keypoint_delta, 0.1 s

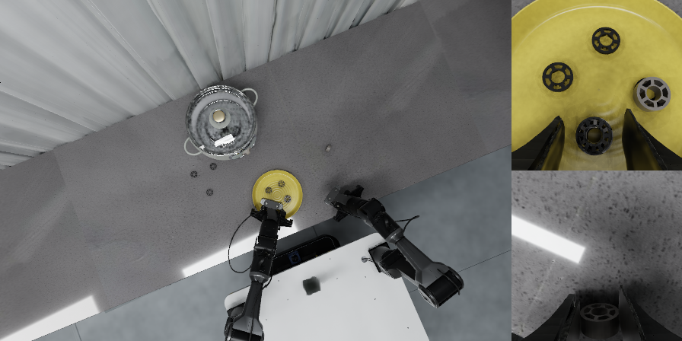R 305 1167 -31, -17 98 13, 61 0 79, 25. L 65 1149 -50, 15 83 54, 96 0 -27, 38. Camera 1185, 0 100 7, 100 0 0

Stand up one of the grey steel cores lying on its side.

R520503485477484550447484511 L494473497506496507497497508
